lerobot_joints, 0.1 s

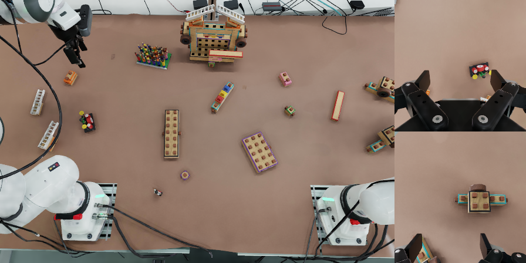R joints 16 9 -44 -120 -13 112 131, 401 -806 212, -38 -15 -91, -45 89 3, 83. L joints 44 -1 -44 -117 -5 107 82, 497 497 290, -17 -6 -98, -97 -16 18, 88. Camera -49 58 1044, 33 1 -95, 1 -100 -1
{"right_j1.pos": 15.8, "right_j2.pos": 8.7, "right_j3.pos": -43.9, "right_j4.pos": -120.3, "right_j5.pos": -13.0, "right_j6.pos": 111.6, "right_j7.pos": 130.8, "right_grip.pos": 94, "left_j1.pos": 44.2, "left_j2.pos": -1.2, "left_j3.pos": -44.4, "left_j4.pos": -117.4, "left_j5.pos": -4.6, "left_j6.pos": 106.6, "left_j7.pos": 81.5, "left_grip.pos": 99}

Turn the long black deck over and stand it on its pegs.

{"right_j1.pos": 10.4, "right_j2.pos": 19.6, "right_j3.pos": -41.5, "right_j4.pos": -108.3, "right_j5.pos": -0.3, "right_j6.pos": 114.7, "right_j7.pos": 121.8, "right_grip.pos": 93, "left_j1.pos": 39.4, "left_j2.pos": 3.5, "left_j3.pos": -48.3, "left_j4.pos": -114.8, "left_j5.pos": -3.4, "left_j6.pos": 99.9, "left_j7.pos": 51.8, "left_grip.pos": 99}
